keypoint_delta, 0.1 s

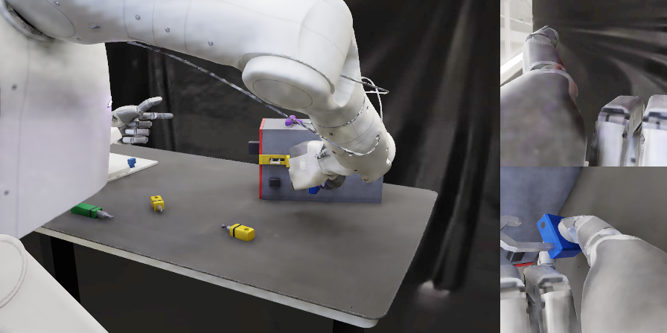R 138 328 945, 28 48 83, 93 7 -36, 13, tips -40 -90 192, -38 -108 192, -23 -77 97, -3 -80 91, 15 -86 82. L -221 222 1201, 99 -16 -2, 11 55 83, 97, tips -57 47 199, -60 162 196, -20 77 100, 0 78 93, 19 82 85. Camera 397, 0 29 96, 100 0 0

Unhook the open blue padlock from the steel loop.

R531514487537501488511500492t500500500
